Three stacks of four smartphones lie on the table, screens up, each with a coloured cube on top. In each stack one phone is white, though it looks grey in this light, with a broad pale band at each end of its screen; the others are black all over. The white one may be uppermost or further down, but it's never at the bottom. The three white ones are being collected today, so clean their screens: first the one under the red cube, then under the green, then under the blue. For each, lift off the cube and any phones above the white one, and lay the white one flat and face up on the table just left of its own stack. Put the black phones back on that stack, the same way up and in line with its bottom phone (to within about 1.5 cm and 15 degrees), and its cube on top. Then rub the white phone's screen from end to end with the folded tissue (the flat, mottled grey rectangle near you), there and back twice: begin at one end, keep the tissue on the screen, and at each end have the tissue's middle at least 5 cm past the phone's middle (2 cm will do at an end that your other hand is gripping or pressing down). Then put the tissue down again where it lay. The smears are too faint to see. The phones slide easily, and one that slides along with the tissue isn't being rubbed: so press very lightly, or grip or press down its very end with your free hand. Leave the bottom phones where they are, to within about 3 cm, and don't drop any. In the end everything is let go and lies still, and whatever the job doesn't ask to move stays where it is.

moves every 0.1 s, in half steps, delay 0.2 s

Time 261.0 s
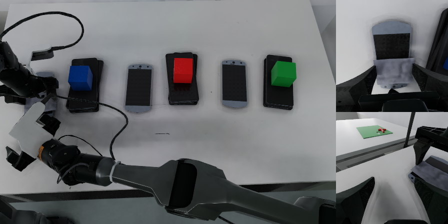C566 R403675315424547546552500585093 L410677340499600505599500516082

R516544507496504493500 L488488568
R516544507494504491500 L488486568
R515544510494506491500 L488486568
R515544510494506491500 L488488565
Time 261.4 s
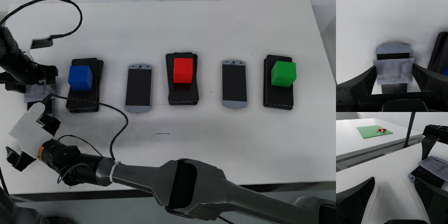C566 R403675315424546546552500585093 L408677350500600504599500517081

R515542510496506493500 L488486562
R514542509496506493500 L490488552
R514544509494506491500 L491486542
R516544507494506491500 L496488530506502503500
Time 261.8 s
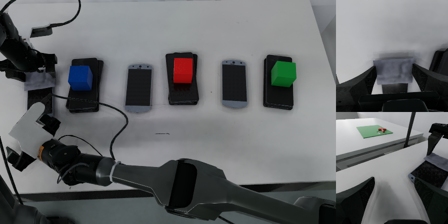C566 R403675315424547546552500586093 L406677358500600503599500517081

R514542509497504491500 L497488520506502503500
R514542509496504493500 L499490507506500503500
R516544507496506493500 L500492500506500503500
R516544507496506493500 L503494483506500503500
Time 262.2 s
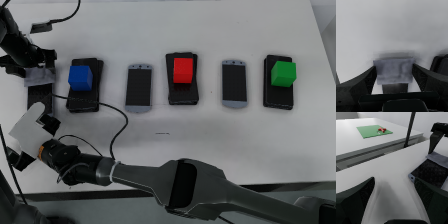C566 R403675315424547546552500586093 L405677361500600503599500517081

R515544510494506491500 L506496466
R515544510494504491500 L509498452
R515544510497504491500 L510496445
R515542510496506493500 L510496442
